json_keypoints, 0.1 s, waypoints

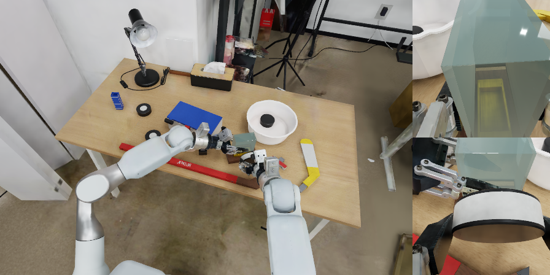R 593 -201 120, 73 35 -58, 44 -90 0, 76. L 678 -169 79, 41 -83 -38, -90 -44 0, 42. Camera 30 -184 952, 58 17 -79, 28 -96 0
{"right": {"points": [505.1, -243.7, 189.4, 572.1, -158.1, 119.5, 614.0, -244.2, 119.8]}, "left": {"points": [629.6, -69.2, 123.7, 650.3, -182.9, 78.7, 706.4, -155.4, 78.4]}}

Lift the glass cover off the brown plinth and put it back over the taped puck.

{"right": {"points": [504.8, -244.2, 188.7, 581.3, -176.8, 119.9, 605.2, -225.6, 120.1]}, "left": {"points": [631.5, -67.4, 143.9, 671.1, -172.5, 100.4, 689.1, -163.8, 100.4]}}
